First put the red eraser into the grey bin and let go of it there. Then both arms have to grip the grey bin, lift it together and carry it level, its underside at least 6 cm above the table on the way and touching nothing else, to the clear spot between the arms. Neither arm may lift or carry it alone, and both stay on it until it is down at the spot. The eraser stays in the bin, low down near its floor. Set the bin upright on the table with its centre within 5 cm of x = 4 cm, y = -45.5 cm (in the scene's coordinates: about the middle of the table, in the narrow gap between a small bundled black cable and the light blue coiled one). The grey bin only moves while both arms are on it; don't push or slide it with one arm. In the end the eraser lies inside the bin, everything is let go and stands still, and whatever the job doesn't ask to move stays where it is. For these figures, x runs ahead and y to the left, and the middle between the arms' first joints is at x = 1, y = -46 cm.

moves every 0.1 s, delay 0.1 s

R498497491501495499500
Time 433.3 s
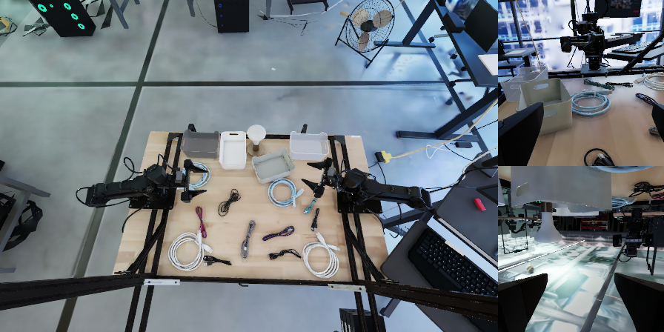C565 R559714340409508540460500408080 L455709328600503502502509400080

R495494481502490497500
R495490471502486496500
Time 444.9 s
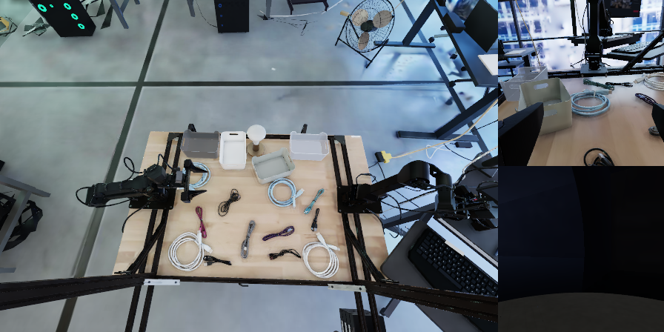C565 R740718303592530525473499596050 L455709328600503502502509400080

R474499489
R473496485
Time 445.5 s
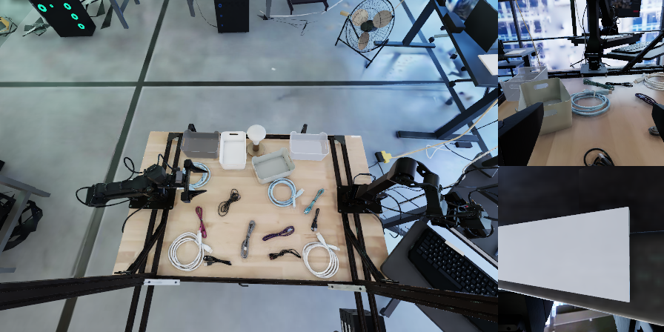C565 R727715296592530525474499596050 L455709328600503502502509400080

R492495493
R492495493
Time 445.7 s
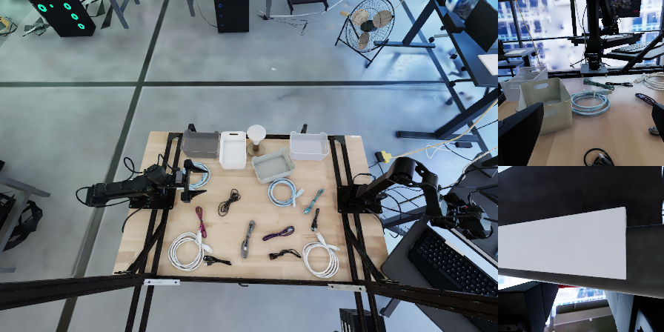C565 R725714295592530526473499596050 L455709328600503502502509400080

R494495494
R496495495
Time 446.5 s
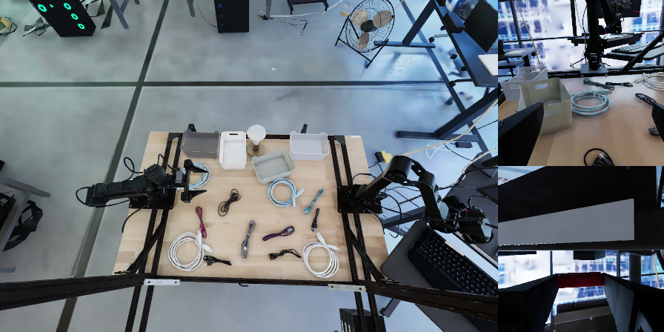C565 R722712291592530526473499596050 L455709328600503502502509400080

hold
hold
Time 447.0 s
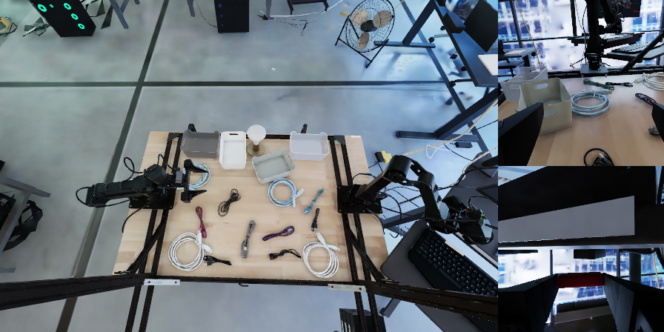C565 R721712291592530526473499596050 L455709328600503502502509400080

R486492488507505504490 L500500500500500500460
R478491481511509506490 L500500500500500500470
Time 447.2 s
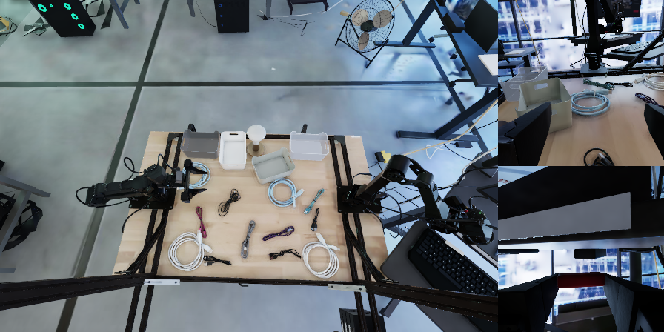C565 R719711290592531524475497597050 L455709328600503502502509400058

R473490479513510507490 L500500500500500500489
R482494486509507505490
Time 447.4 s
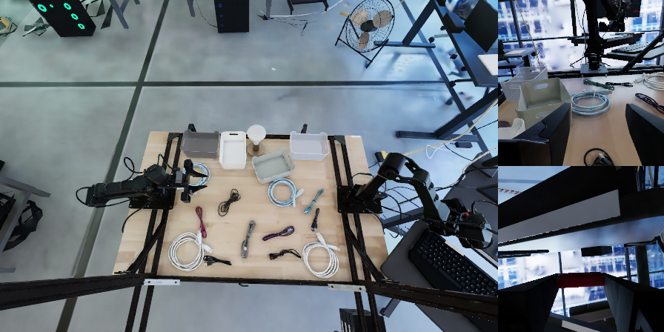C565 R715709286592533521482488598050 L455709328600503502502509400039

R481495487509508505490
R475493485511511506490
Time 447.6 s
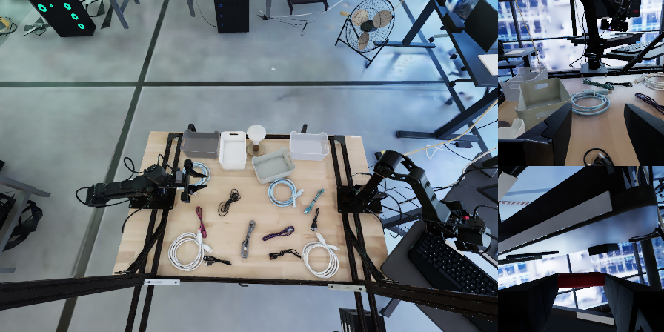C565 R711708283592535519487482597050 L455709328600503502501509400038

R481495488508508504490
R481495489508508504490
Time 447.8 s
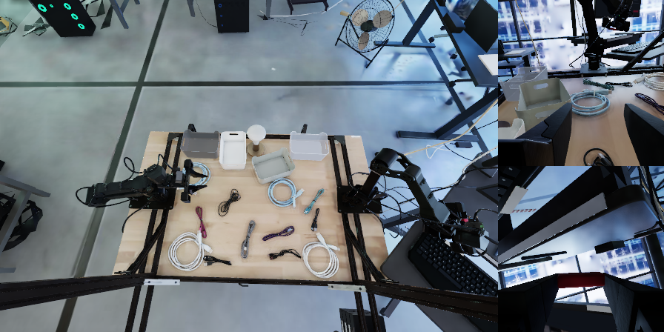C565 R707706280592537515494475597050 L455709328600503502501509400038

R474495487511510505490
R468495484514514506490
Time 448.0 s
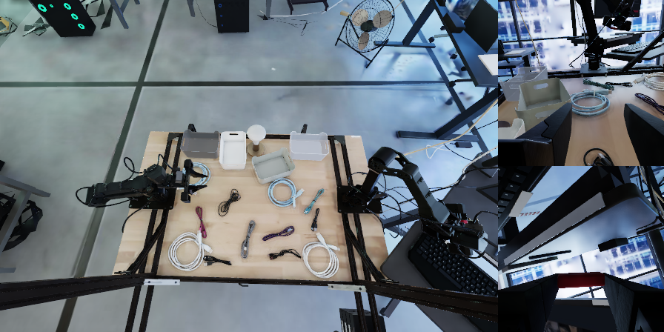C565 R702705278591539511501469595050 L455709328600503502501509400038

R468496486513514506490
R468496487513514506490
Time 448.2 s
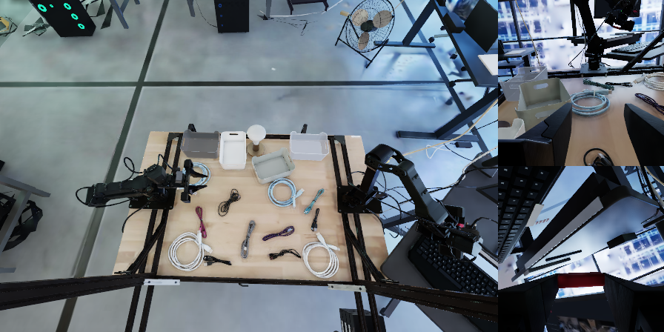C565 R696704275591542506512460591050 L455709328600503502501509400038

R468497488513514506490
R468498489512515505490
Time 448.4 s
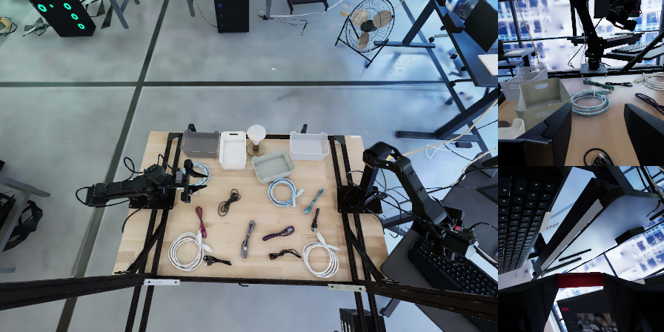C565 R689703272589545501523453585050 L455709328600503502501509400038

R468499491512516505490
R468500492512516505490
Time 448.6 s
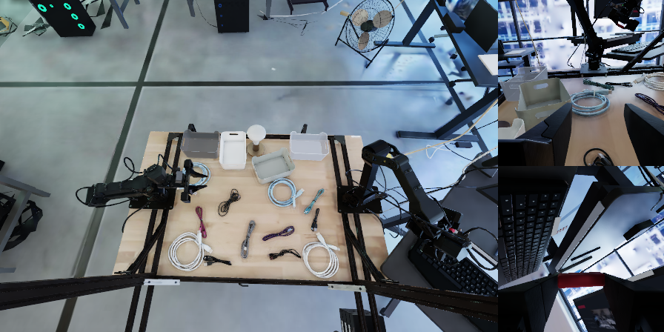C565 R683702270588548496533447578050 L455709328600503502501509400038

R468500492512516505490
R469501493511515505490
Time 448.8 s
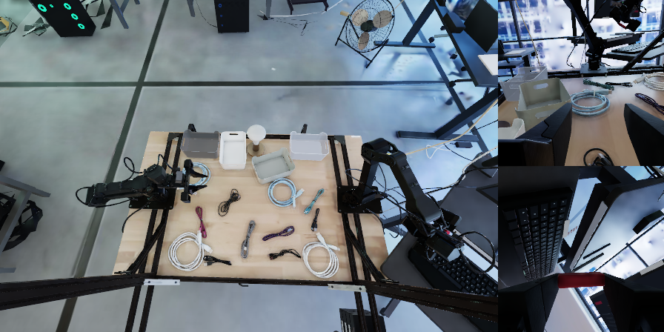C565 R676702269585552490543442569050 L455709328600503502501509400038

R469501494511516505490
R468502495511516505490
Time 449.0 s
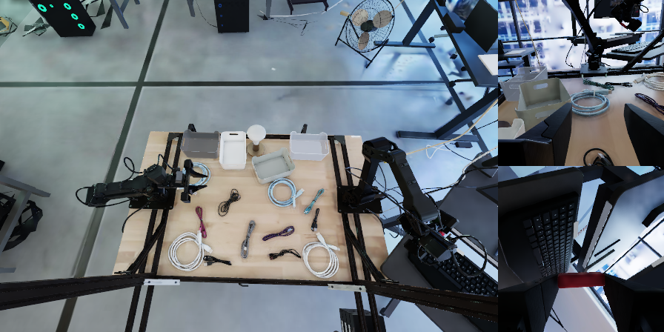C565 R670702268582555486552439560050 L455709328600503502501509400038

R468503497511516505490
R469503498511517504490
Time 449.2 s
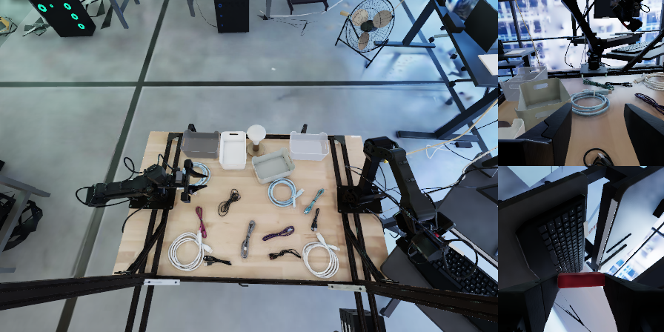C565 R663703267578559481560436548050 L455709328600503502501509400038

R469503498510517504490
R469503499511517504490
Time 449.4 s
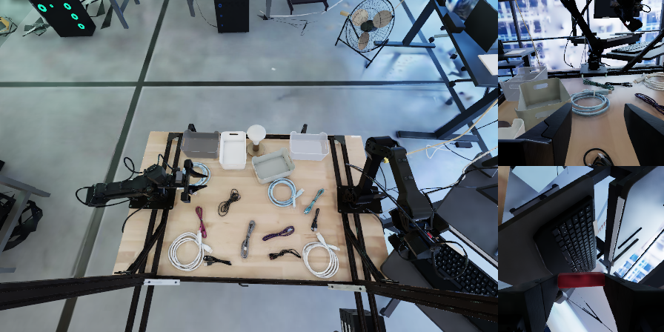C565 R657703267574563477567435537050 L455709328600503502501509400038

R470504500511517504490
R470504499510517504490
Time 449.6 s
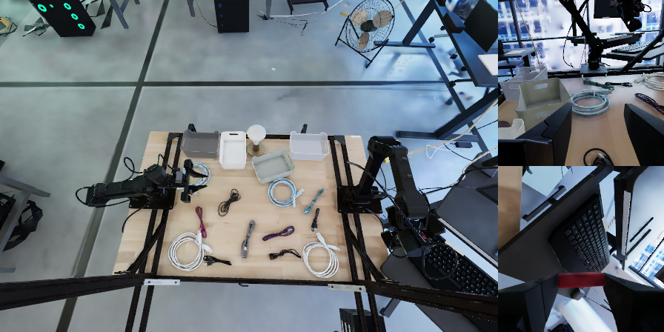C565 R653704266571566474571435527050 L455709328600503502501509400038

R469504500510517504490
R469504500510517504490
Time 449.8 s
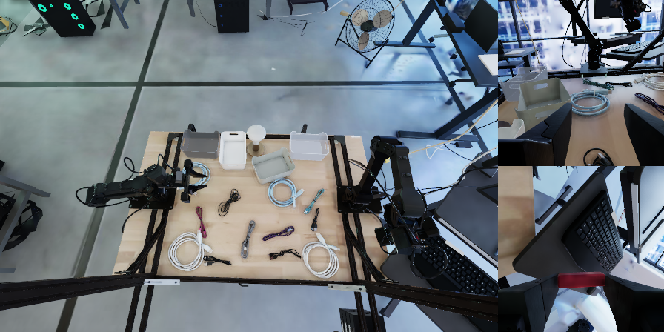C565 R645705267564571470576435510050 L455709328600503502501509400038

R469505501510517504490
R469505502509517504490
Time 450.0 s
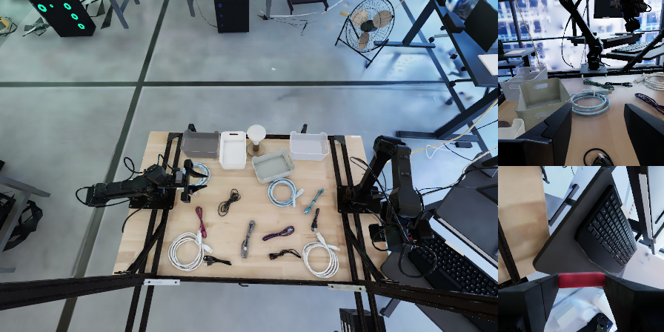C565 R639705267559574468578437497050 L455709328600503502501509400038

R468506502509517503490
R468506503510517503490
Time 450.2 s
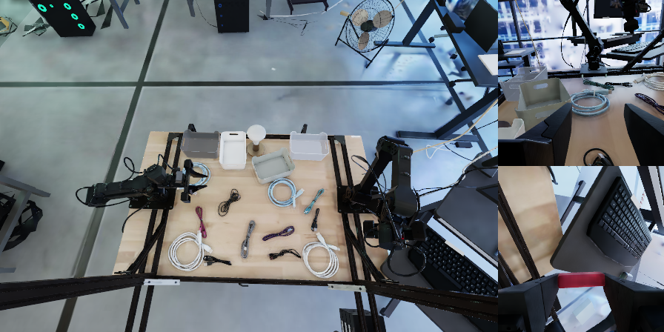C565 R634706267554577466578439487050 L455709328600503502501509400038

R467507503510518503490
R467507504509518504490
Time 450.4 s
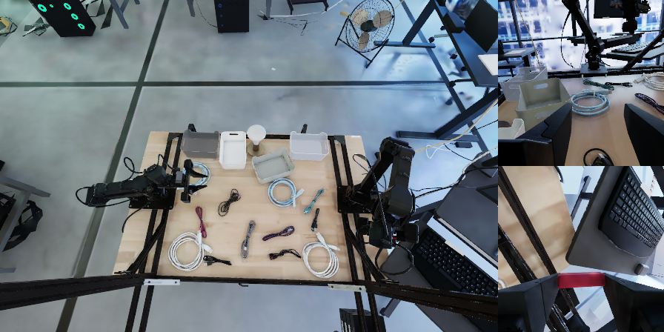C565 R626708268547581465577443471050 L455709328600503502501509400038

R467506505509518503490
R466506506509518503490
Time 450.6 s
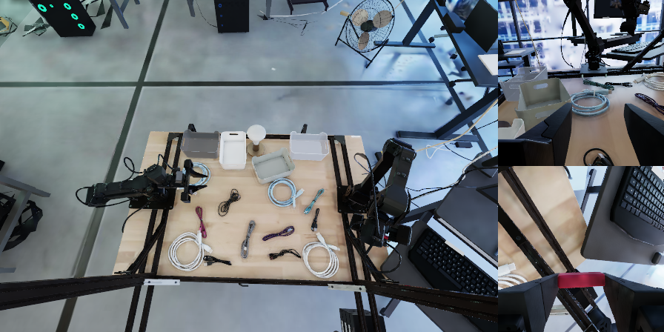C565 R620709269541584465574447458050 L455709328600503502501509400038

R466506508509518503490
R465506510509518503490
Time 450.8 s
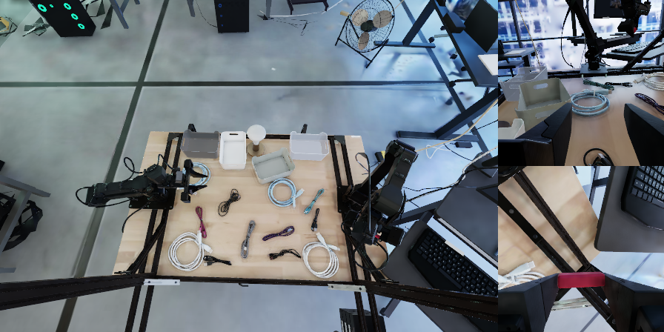C565 R615710270536586465570450449050 L455709328600503502501509400038

R465506511509518502490
R466507513509517502490 L501500499502501502500
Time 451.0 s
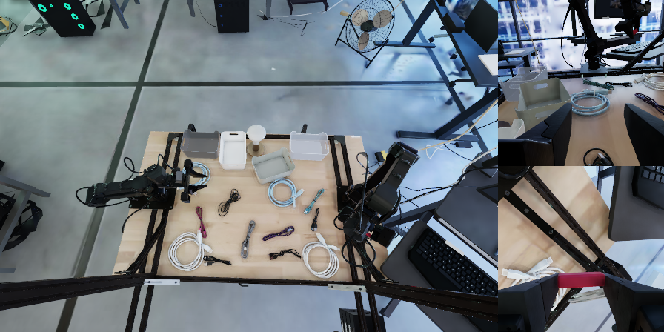C565 R608711272530589467564455438050 L455709328600503502501509400038

R466506514509518502490 L502499499504502505500
R466505516509518502490 L504500498507503508500
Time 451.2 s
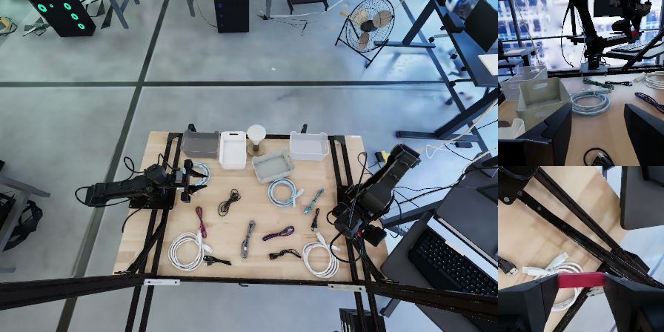C565 R599713275524592469555461426050 L455709327600505501501511401038

R466505518509518501490 L505501497508504509500
R479504512506511501490 L504501497505503506500
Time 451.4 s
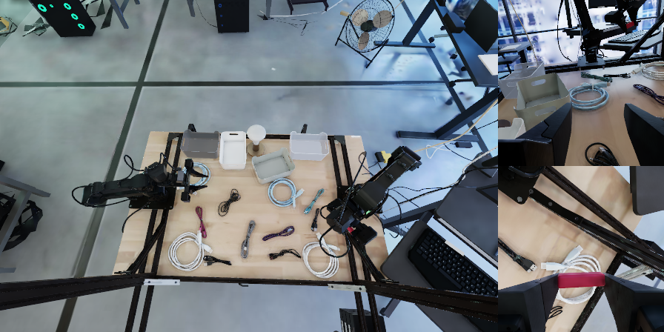C565 R593713278519594472545467417050 L456709327599511499497515401038

R480503513506511501490 L504501498505503506500
R476504518507514501490 L506503498507504508500
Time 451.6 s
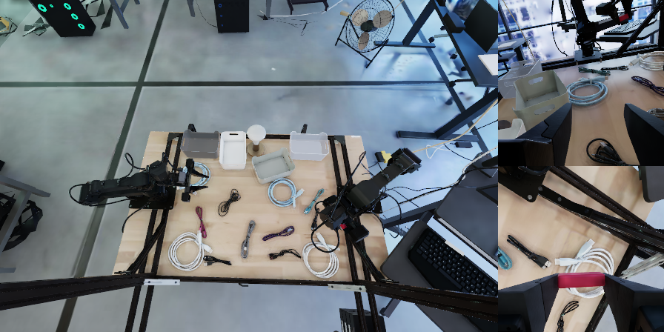C565 R588714281517595475539470413050 L457709326599515497494519402038

R480503514505511500490 L504501499506503506500
R481502515506511500490 L505502499506504506500
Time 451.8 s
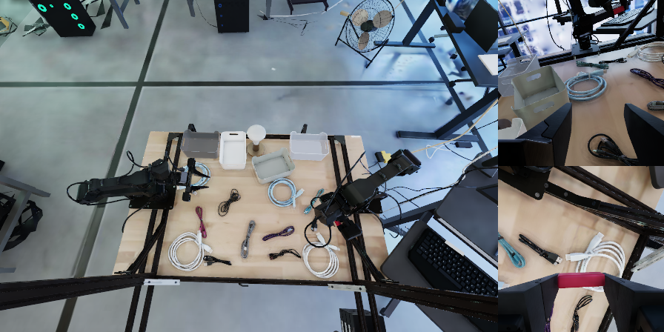C565 R584715284514597478530475408050 L458709326598520496491523403038

R476502519507513500490 L506502500506505508500
R480502516505511501490 L505501500505504506500
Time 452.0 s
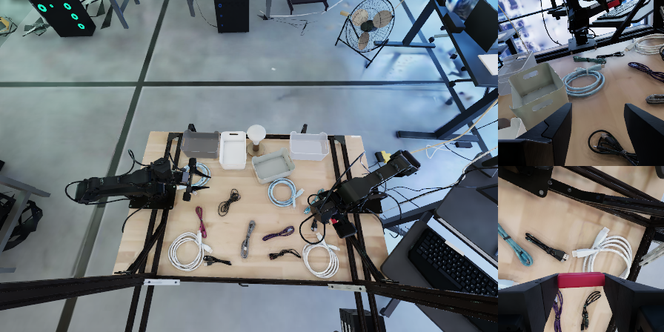C565 R581715286513597479526476407050 L458710326597523495489525404038

R481502518505512500490 L505502500505503506500
R478502522506514500490 L507503500506504507500
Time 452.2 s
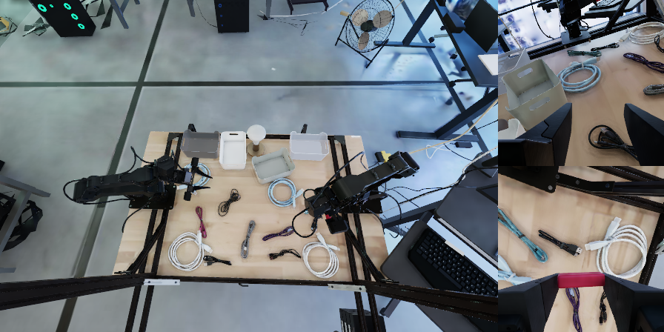C565 R576716291510598483516482403050 L460711326595530492483528406038

R482502518505511500490 L506501500505504505500
R482501518505511500490 L506502500505505506500
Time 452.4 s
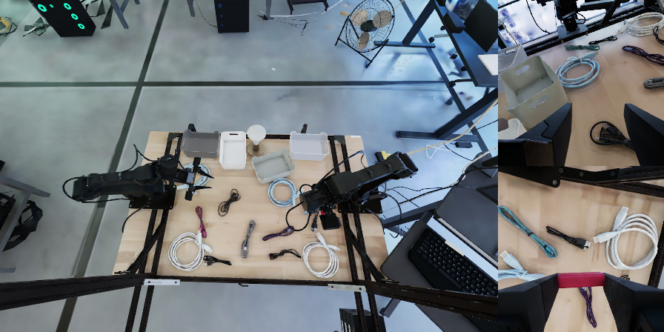C565 R572716295509599486507486401050 L461711326593535490479531407038

R478501523506514500490 L507503501506505508500
R481501520505512500490 L506502501506504506500
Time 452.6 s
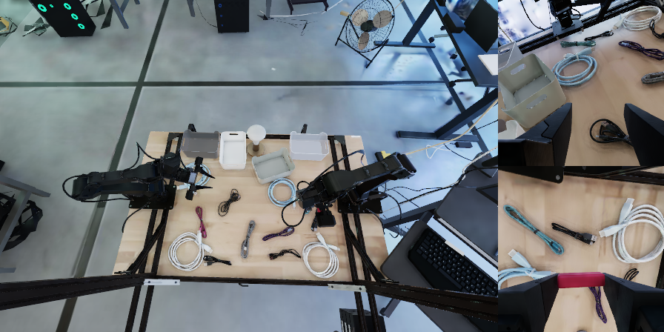C565 R568716298508599489499489401050 L462711326591539489475533409038

R482501521505512500490 L507503501505504505500
R480501524505514500490 L508504502506506506500
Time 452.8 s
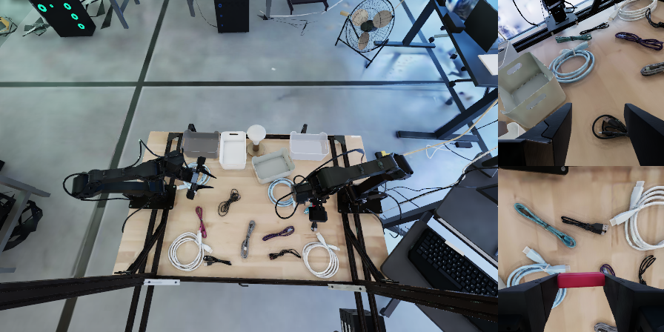C565 R565716302507599492491493401050 L463712326590542488471536411038

R483500520504512500490 L507502501505505505500
R483501522504512500490 L506503501505505506500
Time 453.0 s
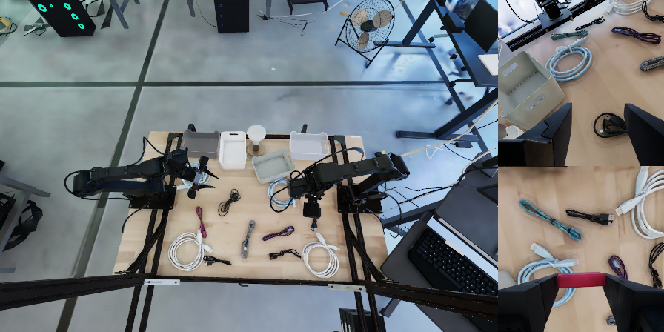C565 R560717308506600495481496402050 L465712327587547486465538414038

R480501526504514500490 L508504502505506507500
R483501522504512500490 L507503503505505505500
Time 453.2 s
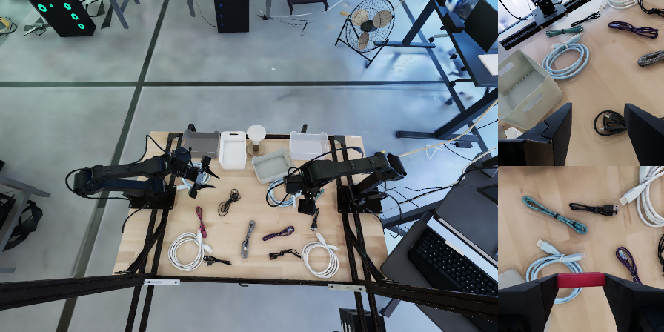C565 R557717312506600496474498404050 L466713327585551484461538416038

R484501523504512500490 L507504503505506505500
R482501527504514500490 L509505503505506506500
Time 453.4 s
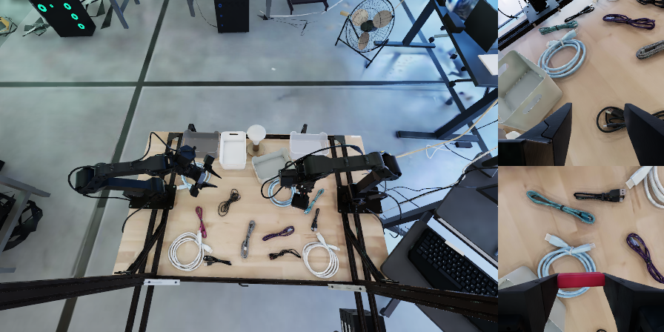C565 R553717316506600499465501406050 L467713328582555483456540419038

R485501524503513501490 L508504503504506505500
R486502525504512501490 L507505503504506505500
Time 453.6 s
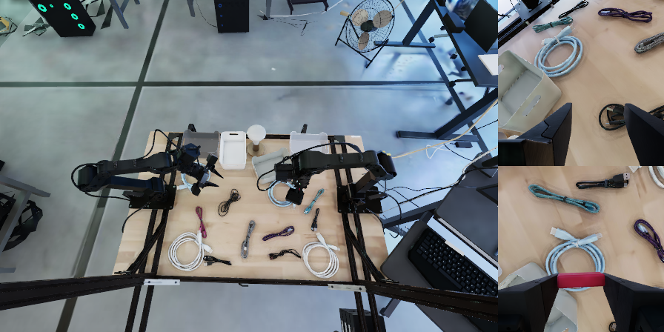C565 R550717322505600501456503410050 L469714328579558481451541423038

R484503528504514500490 L509505505505507506500
R485502526504513500490 L507505504505506506500
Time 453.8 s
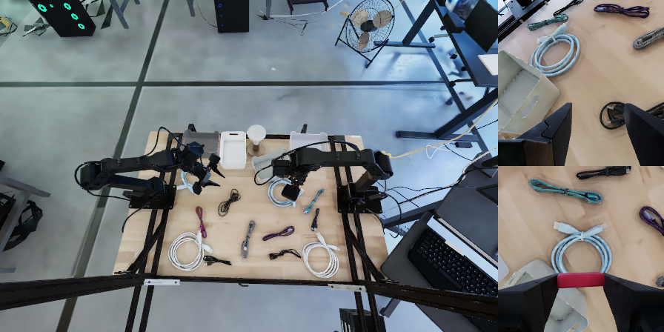C565 R547718326505600503450505414050 L471715329576561479447541426038

R486503526504513501490 L508504504504506505500
R486504529504514501490 L509506505504507505500
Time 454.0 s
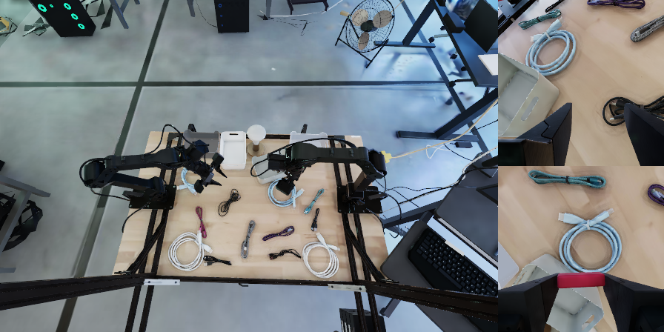C565 R544718332505600505442507419050 L472716330573565478442541430038

R488504527503512501490 L508505504504506504500
R489506527503512500490 L508506504504506505500
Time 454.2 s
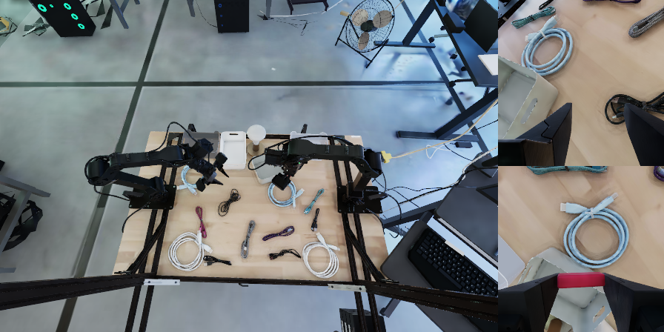C565 R542719336505600507436508424050 L474717331570567476438541433038

R488508531504513500490 L509507506504507505500
R490508529503512501490 L508506505504507504500
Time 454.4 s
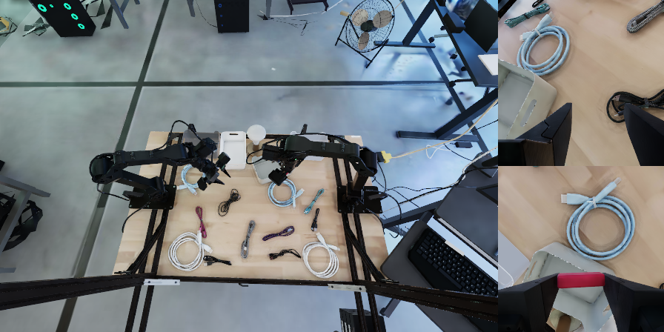C565 R540720343506599509429510431050 L476718332566571475433540437038

R491510529503512501490 L507506505504507504500
R491513530504513501490 L508506505504507505500
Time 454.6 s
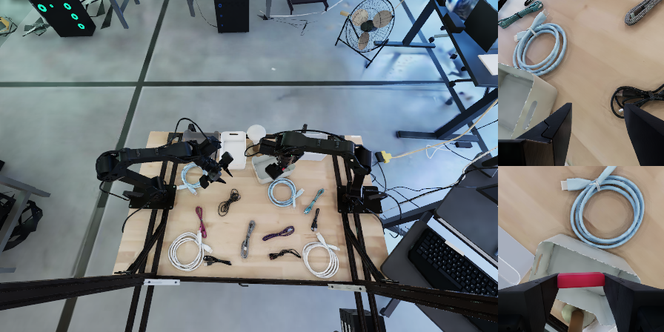C565 R538722349506599511423511437050 L477719333563573474429540442038

R492514531504513501490 L509506506504507505500
R494521526503511501490 L508506506504507504500
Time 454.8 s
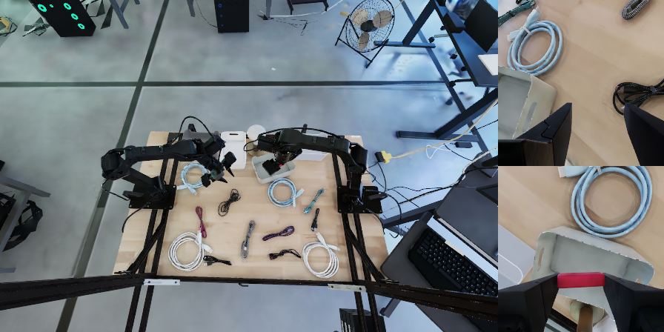C565 R536725355506599513417512445050 L479720334559576472425539447038

R495528522502509500490 L508507507503508504500
R496532520502508500490 L508508507503508504500
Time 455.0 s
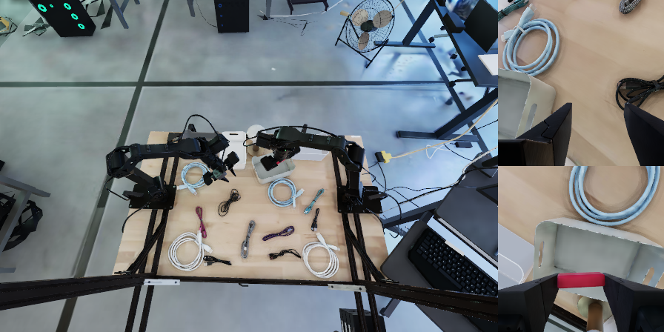C565 R535729360506599514414513451050 L481721335556578471421538451038

R498533513501505500490 L507508506503508504500
R499531506 L507506506503507503500
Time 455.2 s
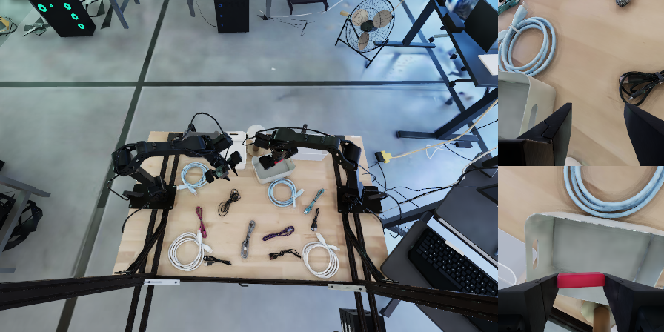C565 R534736363507599515411513455050 L482723337552580470418537457038

R500528502500501500490 L506505505503505503500
R500522502 L504505504502504502500
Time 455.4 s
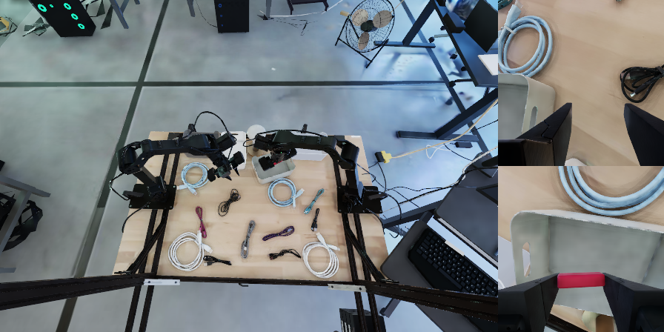C565 R534742364507599515411513456050 L484724338549582469415536461038

R501517502 L503505503501503502500
R501513501 L503503503501503502500
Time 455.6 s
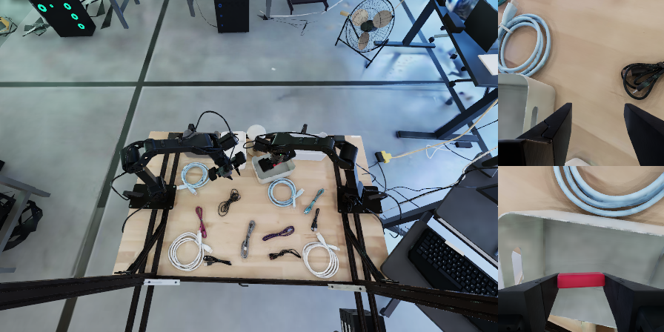C565 R534746364507599515411513457050 L484725338547583469414535464038

R501512500 L503502502501502501500
R501510500 L501502501501502501500
